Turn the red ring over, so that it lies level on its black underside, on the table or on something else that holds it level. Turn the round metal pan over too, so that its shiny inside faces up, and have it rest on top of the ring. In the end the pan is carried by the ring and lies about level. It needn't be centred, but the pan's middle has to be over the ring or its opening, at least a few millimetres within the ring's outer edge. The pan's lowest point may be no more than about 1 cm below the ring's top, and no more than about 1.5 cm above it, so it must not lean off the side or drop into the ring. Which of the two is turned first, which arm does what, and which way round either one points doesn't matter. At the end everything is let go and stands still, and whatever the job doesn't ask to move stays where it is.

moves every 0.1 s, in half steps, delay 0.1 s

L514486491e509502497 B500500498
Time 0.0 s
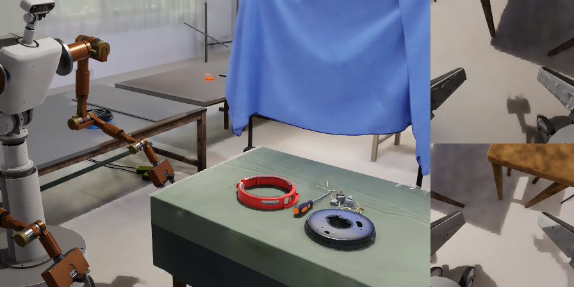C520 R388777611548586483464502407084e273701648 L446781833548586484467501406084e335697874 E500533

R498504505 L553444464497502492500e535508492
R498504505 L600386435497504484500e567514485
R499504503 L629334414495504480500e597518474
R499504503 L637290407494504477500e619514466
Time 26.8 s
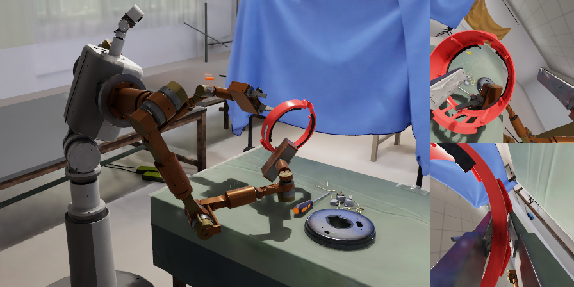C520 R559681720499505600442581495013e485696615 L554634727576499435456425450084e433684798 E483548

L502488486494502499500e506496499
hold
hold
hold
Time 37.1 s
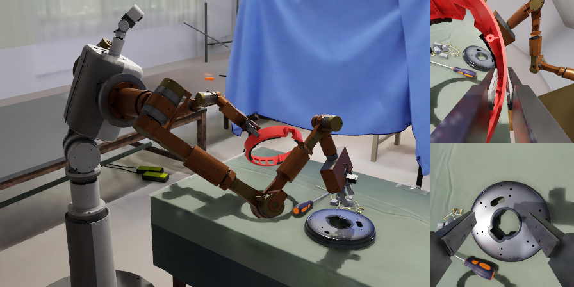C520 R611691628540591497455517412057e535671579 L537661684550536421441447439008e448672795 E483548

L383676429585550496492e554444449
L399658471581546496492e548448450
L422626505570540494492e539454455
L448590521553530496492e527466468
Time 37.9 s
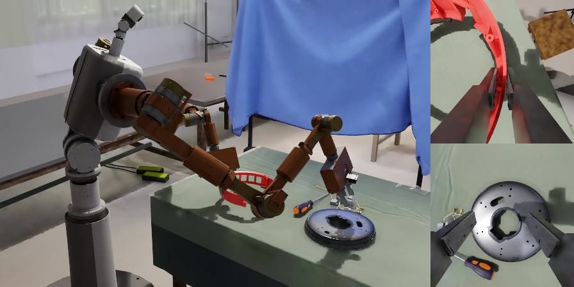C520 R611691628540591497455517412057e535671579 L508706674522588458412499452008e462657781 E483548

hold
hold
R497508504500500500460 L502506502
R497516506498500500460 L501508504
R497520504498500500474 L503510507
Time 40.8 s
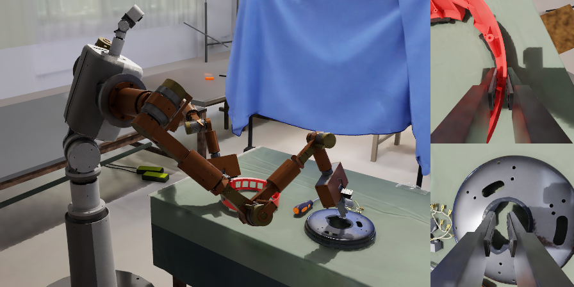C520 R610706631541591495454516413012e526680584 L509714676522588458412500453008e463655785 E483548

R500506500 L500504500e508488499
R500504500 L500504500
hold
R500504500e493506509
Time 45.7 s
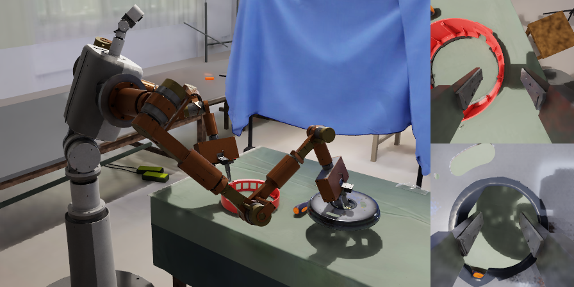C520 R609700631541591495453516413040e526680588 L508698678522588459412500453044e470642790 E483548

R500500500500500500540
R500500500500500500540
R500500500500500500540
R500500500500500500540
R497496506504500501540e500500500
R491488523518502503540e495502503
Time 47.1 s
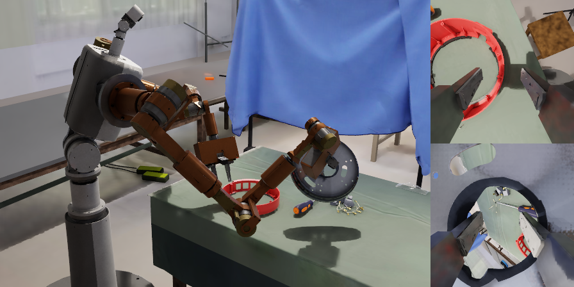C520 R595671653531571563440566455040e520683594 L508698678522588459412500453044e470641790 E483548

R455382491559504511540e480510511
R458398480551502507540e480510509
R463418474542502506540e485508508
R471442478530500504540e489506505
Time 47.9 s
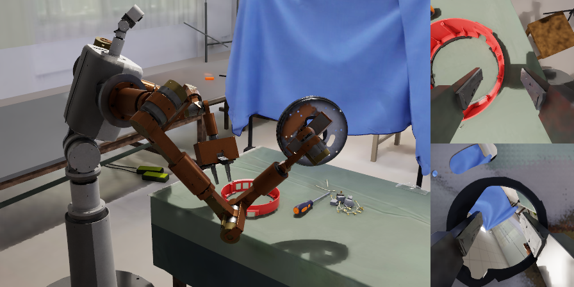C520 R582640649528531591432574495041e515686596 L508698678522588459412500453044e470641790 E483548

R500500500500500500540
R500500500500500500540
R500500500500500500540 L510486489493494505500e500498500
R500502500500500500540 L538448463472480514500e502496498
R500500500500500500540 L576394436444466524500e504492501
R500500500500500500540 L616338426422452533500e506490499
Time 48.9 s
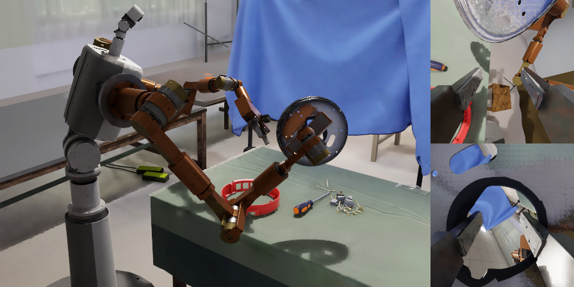C520 R582640649528531591432574495041e515686596 L548644664532538413456425451044e472639789 E483548

R500500500500500500540 L635344574425460530500e502496498
R500500500500500500540 L583410556455476518500e502496498
R500500500500500500540 L531470523485492506500e502498498
R500500500500500500540 L504494503
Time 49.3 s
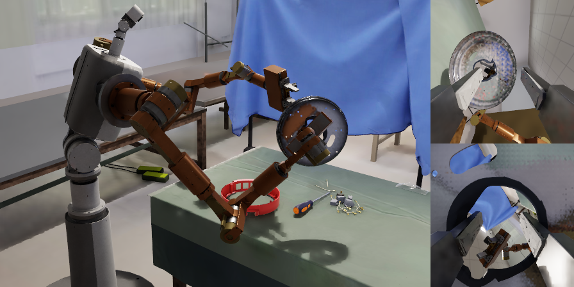C520 R582640649528531591432574495041e515686596 L572616677550505414481403483044e472638789 E483548

R500500500500500500540
R500500500500500500540
R500500500500500500540
R500500500500500500540
R499502508500500500540 L503502490500500500512
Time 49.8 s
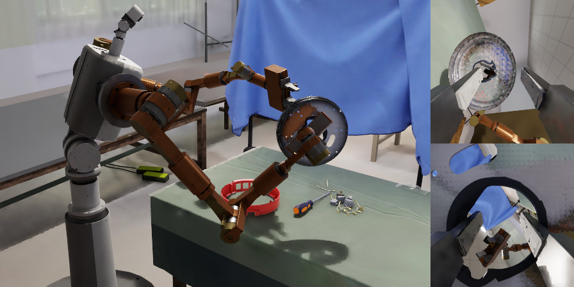C520 R582640649528531591432574495041e515686596 L573615677550505414482403484044e472637789 E483548

R498504516500500500540 L505502482500500500512
R497504520500500500540 L503500478
R497502518500500500540 L503500478
R499502510500500500540e496504483 L500500488
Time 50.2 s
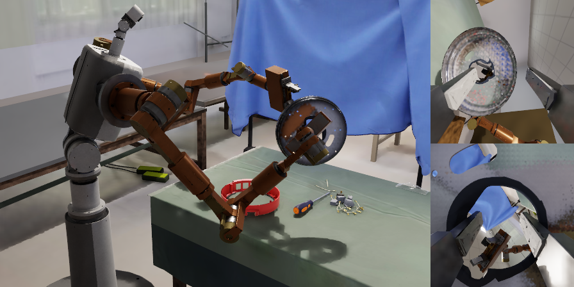C520 R582641652528531591432573495041e514686598 L573616673550505414482403484056e473637786 E483548

R499502508500500500540e497504479 L500500488
R499504510500500500540 L502500484
R499504510500500502540 L504500488e507484497
R498502512500500500540 L502498488e506482501
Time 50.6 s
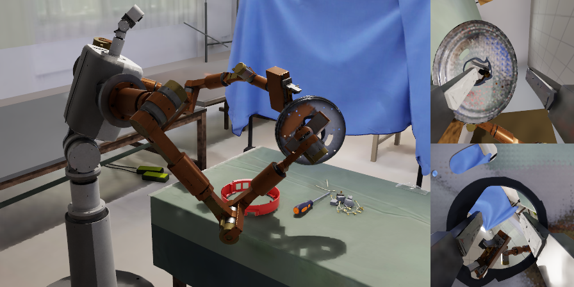C520 R581641654528531591433574495041e513687596 L573616670550505413482403484056e473636784 E483548

R498502512500500500540 L500498486
R499502510500500500540e498502486 L502498488
R499502508500500500540e499502482 L501500490
R499504506500500500540 L501500492
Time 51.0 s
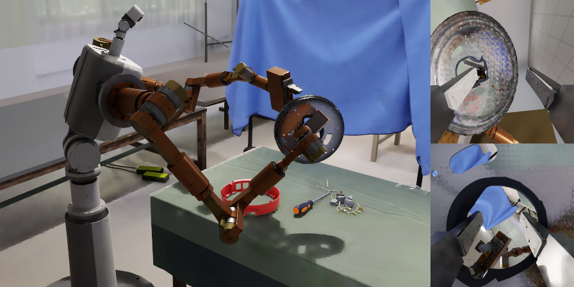C520 R581642657528531591432574495041e512687596 L574616668550505413482403484056e474634783 E483548

R499502506500500500540 L501498492
R499500506500500500540 L501498492e506484501
R499500506500500500540 L501498494e506484503
R499502506500500500540 L501498494
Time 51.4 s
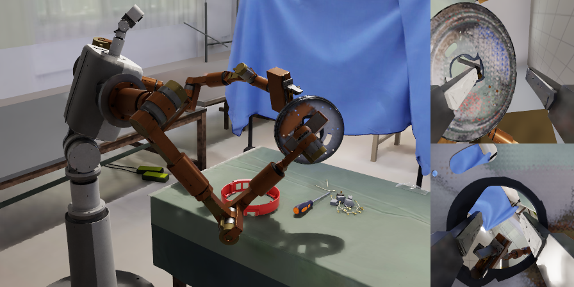C520 R581642657528531591433574495041e512688595 L573616665549505413482403484056e475632782 E483548

R499502506500500500540e500502484 L501498494
R499500504500500500540e501500480 L501500496
R500502502498500500540 L500500498
R500500502500500500540 L501498496
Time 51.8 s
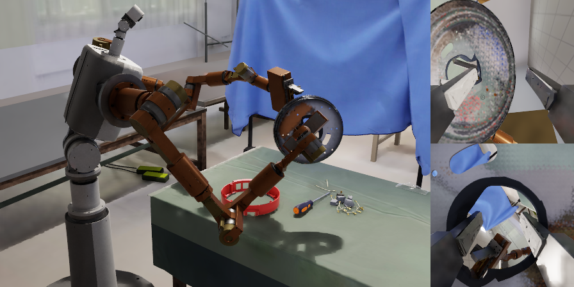C520 R581642659528531591432574495041e512688594 L574615665550505413482403484056e475631781 E483548

R499500504500500500540 L501500494
R499500504500500500540 L501500496e504486503
R499500504500500500540 L501498496e505484505
R499500504500500500540 L501498496
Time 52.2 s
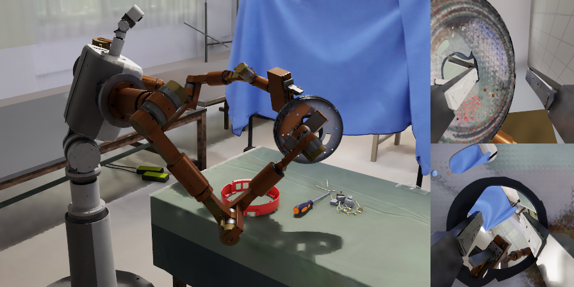C520 R581642659528532591433574495041e512688594 L574615664550505413482403484056e475630781 E483548

R500500502500500500540e500500488 L501500496
R499502504500500500540e500502486 L501500496
R499502504500500500540 L503498496
R500500502500500500540 L501498496
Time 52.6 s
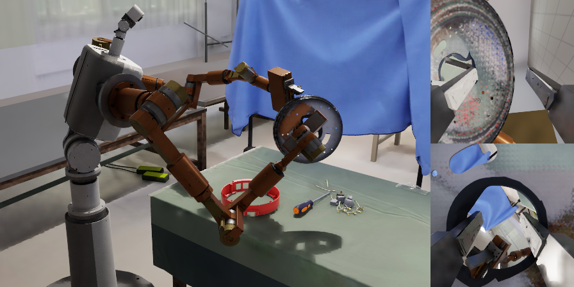C520 R581643660528531591433574495041e512688593 L574615663550505413482403484056e476629781 E483548

R499502504500500500540 L501500496
R500500502500500500540 L500500498500500502460
R500500500500500500540 L500500500500500502460e503490505
R500500500500500500540 L500500502500500500464
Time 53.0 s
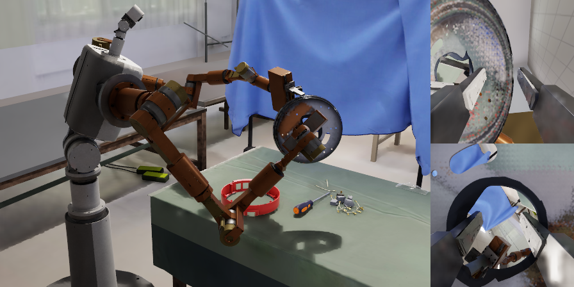C520 R581643661528532591433574495041e512688593 L574615662550505413482403484028e476628780 E483548

R500500500500500500540 L502498502500500500480
R500498500500500500540 L502500500500500500495
R500498500500500500540 L500502500498500502495
R500500500500500500540 L500500500498500502495
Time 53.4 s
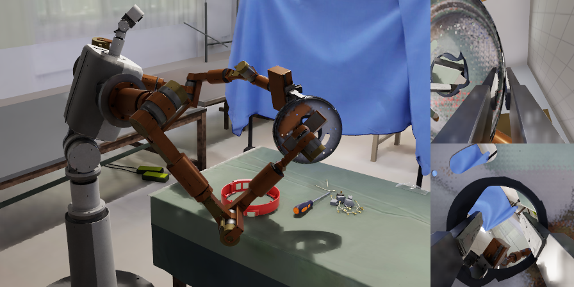C520 R580643661527532591432573495041e511688593 L574614662550505413481403484005e476627780 E483548

R500500500500500500540
R500500500500500500540
R500500500500500500540
R500500500500500500540
R500500500500500500483
R500500500500500500482
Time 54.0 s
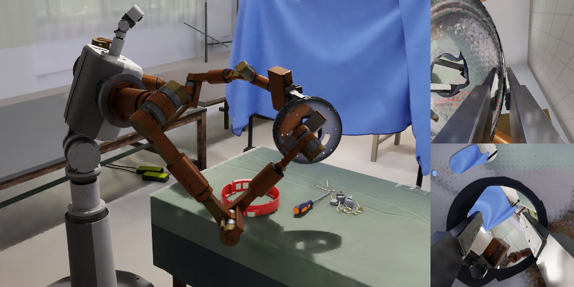C520 R580643661527532591432573495040e511688593 L574614662550504413481403484005e476628780 E483548

R500498500502500500487
hold
hold
hold
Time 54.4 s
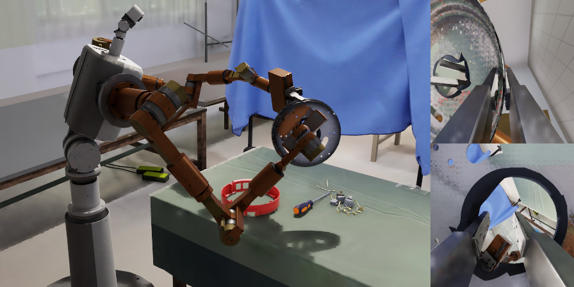C520 R580642661528531591432574496025e512688593 L574616662550506413483403484005e476628780 E483548

R501500494 L499500506
R500498488 L498502512
R497496481 L500504516
R497494477 L499504518
R500498486 L498502512
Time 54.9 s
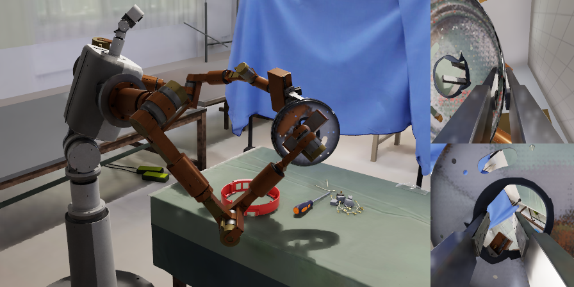C520 R580641658528530591433574496025e512688592 L574616665549505413482403484005e476629782 E483548

R500498488 L500502512
R498496484 L500502514
R498496484e503498476 L498502512e502494516
R498496486e503498476 L498502512e502492516
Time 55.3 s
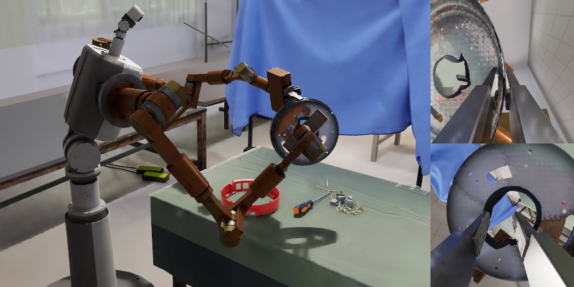C520 R580640655528530591433574496025e513688589 L573617667549505413483403484005e475629785 E483548

R500498486 L500502512
R500498486 L500502512
R498498488 L499502510
R499498490 L499502508
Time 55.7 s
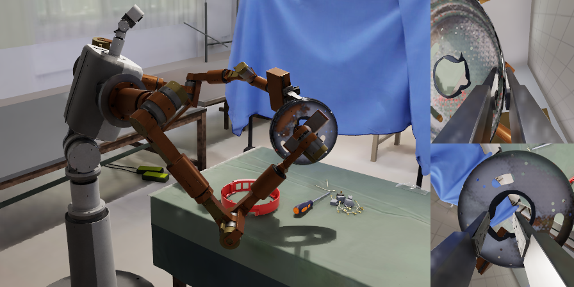C520 R580639652528530591433574496025e513687586 L573617670549505413482403484005e475629788 E483548

R499498490 L499502508
R499498492 L499502508
R499498492 L501500506
R499498492 L501500506
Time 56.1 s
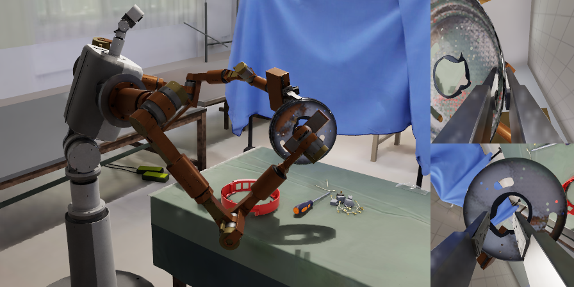C520 R580639650528530591433574496025e513687585 L573617671549505413482403484005e475629789 E483548

R499500494 L499502506
R499500496 L499502504
R501498496 L499500504
R501498494 L499500504
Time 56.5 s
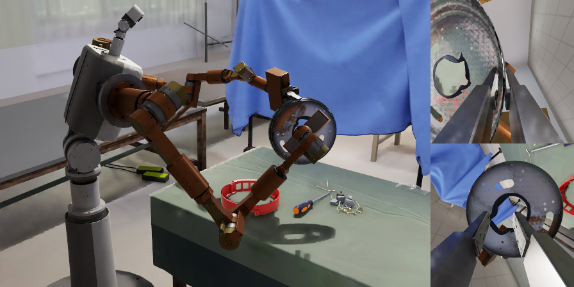C520 R580639649528530591433574496025e513687584 L573617672549505413483403484005e475630790 E483548

R499500494 L499500504
R499500496 L501500504
R499500496 L501502504
R499498496 L499502504
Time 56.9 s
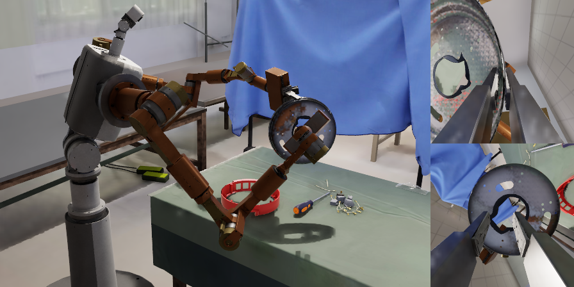C520 R580638648528530591433574496025e514687583 L573617673549505413483403484005e475630791 E483548

R501498494 L499500504e501492508
R501500494 L499500504
R499500496 L499500504
R499500496 L501500504
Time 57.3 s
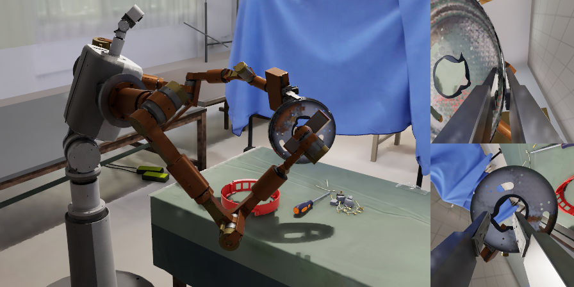C520 R580638647528530591433574496025e514687583 L573618674549506413483403484005e475629792 E483548

R499498496 L499500504
hold
hold
hold
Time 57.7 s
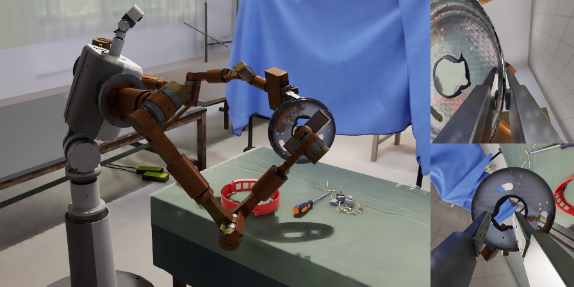C520 R579638646528530591433574496025e514686582 L573618675549505413482403484005e475629793 E483548

hold
L494508497505502497496e500500500
L473526488518508486496e499500506
L449552478534516473496e498502512
L425578475548524460496e495504518
L406604478557532452496e495506523
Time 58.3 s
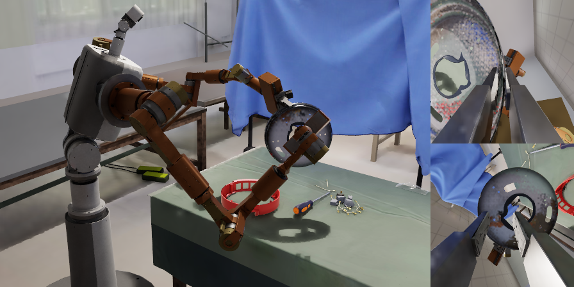C520 R579638646528530591433574496025e514686582 L564626671543515411466411469005e474629795 E483548

L395626487566540447496e494506525
L386644504571546442496e492506529
L382652521570552437496e491508533
L383654538569554439496e489508533
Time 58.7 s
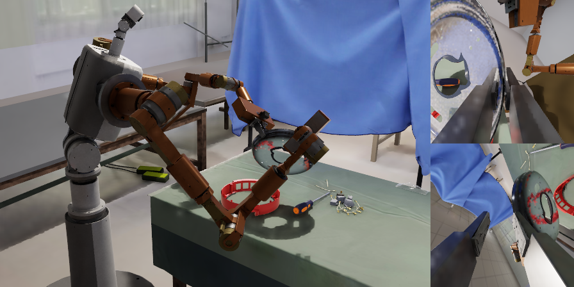C520 R579638646528530591433574496025e514686582 L540654670527545415423457453005e473631800 E483548

L389648553567558443496e490508531
L400634564562560448496e490508529
L411618570555556455496e490506527
L424596566546550462496e490506525
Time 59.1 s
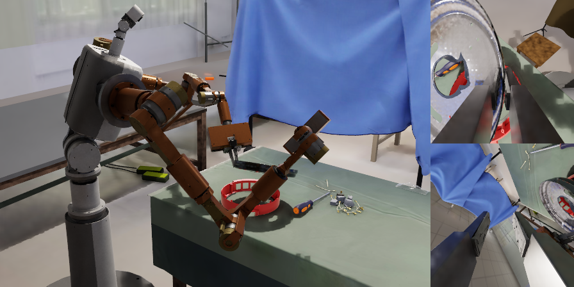C520 R579638646528530591433574496025e514686582 L517685682518573434402512487005e471632807 E483548

L439574558537542469496e491506521
L457552544527532478496e494504515
L476528527516518488496e497502508
L493510509505508497496e499500504
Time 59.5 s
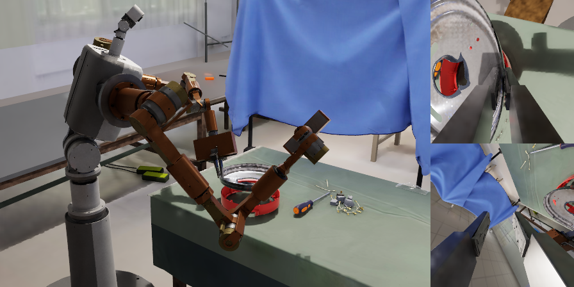C520 R579638646528530591433574496025e514686582 L505699692518584449407531520005e469633811 E483548

hold
hold
hold
hold
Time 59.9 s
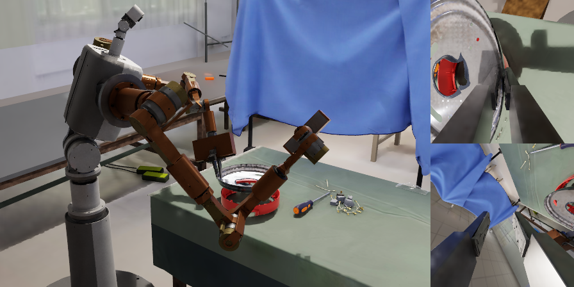C520 R579638646528530591433574496025e514686582 L504700693517585450408532522005e469633811 E483548

L504508501505500497496
L506518501507500495496
L504522499505500497496
L504522499505500497496
L504522499
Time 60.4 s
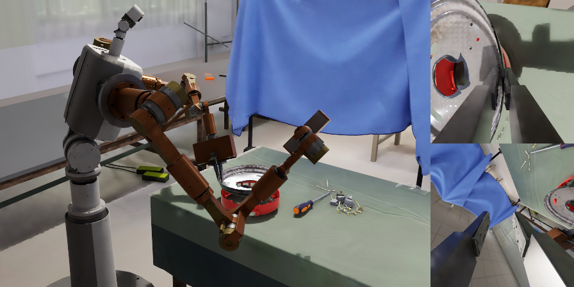C520 R579638646528530591433574496025e514686582 L505703694520586453409534523005e469634809 E483548

L500522498
L500520500
L500516500
L500514500
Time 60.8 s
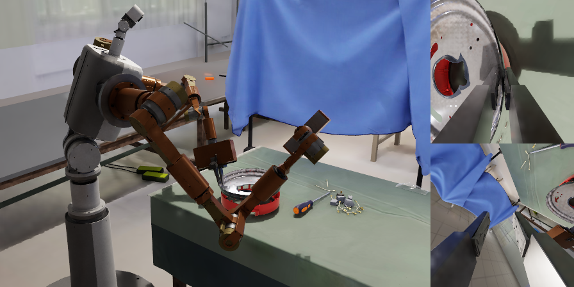C520 R579638646528530591433574496025e514686582 L506707694520586454409534523005e469636808 E483548

L498512500
R500502500500500500540 L500506500500500500536
R500502500500500500540 L500502498500500500536
R500500500500500500540 L498500500500500500520
